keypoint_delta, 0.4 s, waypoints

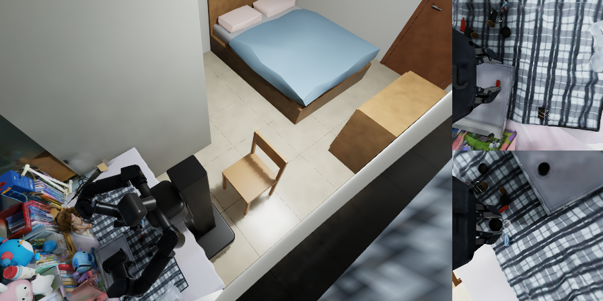R -647 1784 389, 1 100 2, -7 -2 100, 32. L -662 1780 113, -1 100 -2, -74 -2 -67, 56. Camera 1846, 0 86 51, 100 0 0

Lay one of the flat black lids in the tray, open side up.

R416495353490499507502500486 L603510578514502490493499521
